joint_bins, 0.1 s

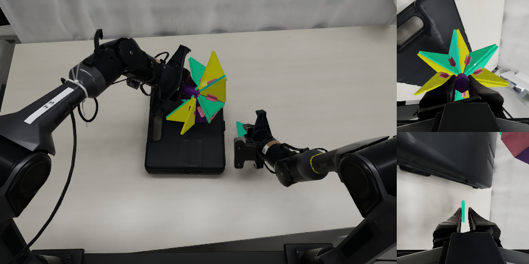R joints 20 108 -26 1 -38 -82, 354 -177 47, 75 25 -62, 62 6 78, 14. L joints -27 113 -92 -34 48 -63, 398 -8 183, 22 -58 -79, 74 -43 52, 26. Camera -4 2 762, 44 -5 -90, -3 -100 4

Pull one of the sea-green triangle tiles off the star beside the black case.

128 126 134 128 125 128 128 128 128 128 128 128 128 0
